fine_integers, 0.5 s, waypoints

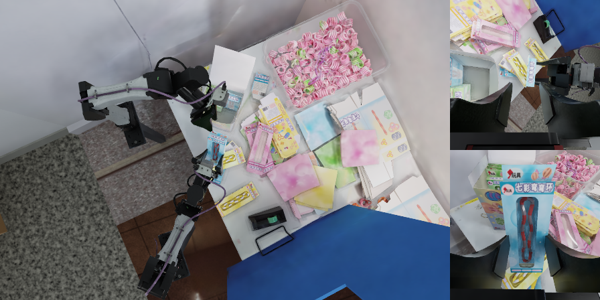R 322 48 189, 64 76 -12, 77 -64 10, 60. L 352 144 301, 46 -72 -52, -53 -70 49, 50. Camera 339 -25 1284, 2 6 -100, 94 -33 0
32159,4756,18921,-18019,-9477,-16821,6035,35220,14436,30125,22158,-4351,8796,4962

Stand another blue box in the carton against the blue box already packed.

32287,4914,19615,-17840,-9348,-16956,4991,35217,14432,30127,22180,-4351,8789,5020
